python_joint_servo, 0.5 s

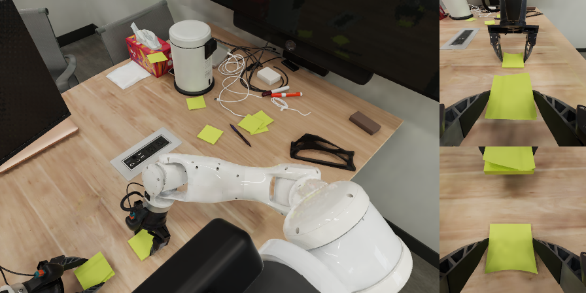R joints -59 -56 41 -91 -11 32 67, 382 -49 12, 0 47 -88, 100 0 -1, 78. L joints 73 -50 -65 -88 -1 11 -75, 383 108 59, 0 -74 -67, -100 0 0, 74. Camera 9 12 815, 46 -44 -77, -69 -73 0
right.servo_j([-1.038, -0.975, 0.724, -1.588, -0.183, 0.565, 1.162])
right.gripper.move(0.078)
left.servo_j([1.272, -0.879, -1.129, -1.537, -0.018, 0.186, -1.305])
left.gripper.move(0.074)

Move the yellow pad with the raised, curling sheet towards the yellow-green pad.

right.servo_j([-1.023, -0.962, 0.728, -1.621, -0.181, 0.594, 1.188])
right.gripper.move(0.080)
left.gripper.move(0.068)
